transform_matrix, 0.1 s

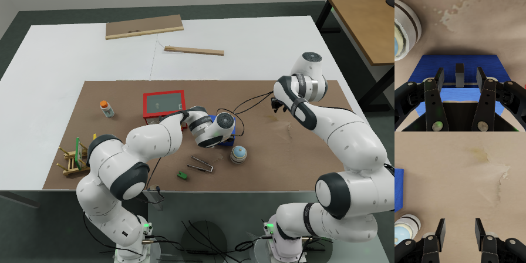R 505 -362 250, 4 0 -100, 5 -100 0, 43. L 421 -65 87, 26 -2 -97, 11 99 1, 53. Camera -143 49 1130, 51 0 -86, 0 -100 -1
right matrix: 0.998 0.055 0.042 0.505 0.055 -0.998 0.002 -0.362 0.042 0.001 -0.999 0.250; gripper: 0.043
left matrix: -0.960 0.112 0.255 0.421 0.110 0.994 -0.023 -0.065 -0.256 0.006 -0.967 0.087; gripper: 0.053

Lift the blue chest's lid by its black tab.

right gripper: 0.044
left matrix: -0.960 0.114 0.255 0.419 0.112 0.993 -0.022 -0.065 -0.256 0.007 -0.967 0.088; gripper: 0.054
